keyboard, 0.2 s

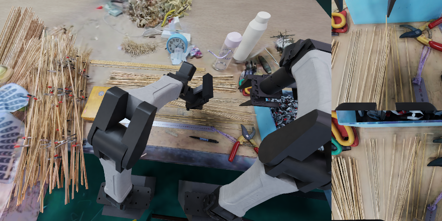R 310 454 299, 1 98 19, -9 19 -98, 73. L 156 537 287, 80 59 -8, -12 3 -99, 0. Camera 598, 0 89 46, 100 0 0

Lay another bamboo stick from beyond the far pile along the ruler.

L> d4 f1 s6 k1 x1
